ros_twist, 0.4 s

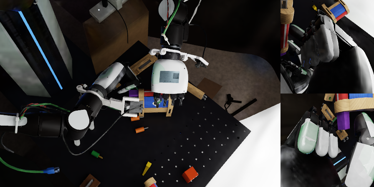R 393 43 104, 17 26 -95, 54 -83 -13, 19, tips 38 94 69, 39 50 73, 24 75 5, 40 72 -8, 55 70 -19. L 447 97 123, -28 -24 -93, 68 -74 -1, 16, tips 17 -93 80, 18 -50 80, 14 -73 18, 31 -73 7, 48 -74 -3. Camera 647 -201 913, -28 30 -91, 73 68 0

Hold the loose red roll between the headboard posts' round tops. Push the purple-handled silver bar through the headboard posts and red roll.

right_twist: {linear: {x: 0.003, y: -0.013, z: -0.073}, angular: {x: 0.45, y: 0.14, z: -0.54}}
right_gripper: {position: 0.000}
right_thumb: {thumb_x: 0.000, thumb_y: -0.025, thumb_z: -0.007}
right_index: {index_x: 0.000, index_y: 0.004, index_z: -0.001}
right_middle: {middle_x: 0.000, middle_y: 0.000, middle_z: 0.000}
right_ring: {ring_x: 0.000, ring_y: 0.000, ring_z: 0.000}
right_little: {little_x: 0.000, little_y: 0.000, little_z: 0.000}
left_twist: {linear: {x: -0.008, y: -0.010, z: -0.001}, angular: {x: -0.01, y: 0.02, z: -0.01}}
left_gripper: {position: 0.000}
left_thumb: {thumb_x: 0.000, thumb_y: 0.000, thumb_z: 0.000}
left_index: {index_x: 0.000, index_y: 0.000, index_z: 0.000}
left_middle: {middle_x: 0.000, middle_y: 0.000, middle_z: 0.000}
left_ring: {ring_x: 0.000, ring_y: 0.000, ring_z: 0.000}
left_little: {little_x: 0.000, little_y: 0.000, little_z: 0.000}
